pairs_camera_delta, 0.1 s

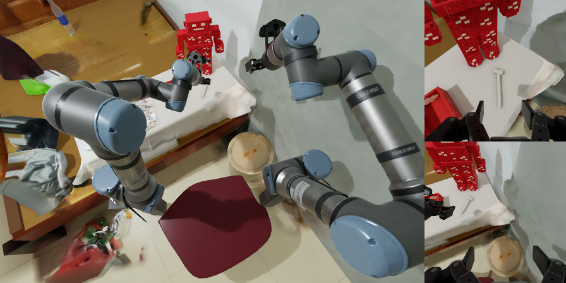R 189 -273 804, -7 -5 100, 99 -15 7, 88. L -63 -305 1076, 16 -13 98, 96 25 -12, 61. Camera 1007, 0 -42 -91

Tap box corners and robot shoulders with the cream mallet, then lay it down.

done
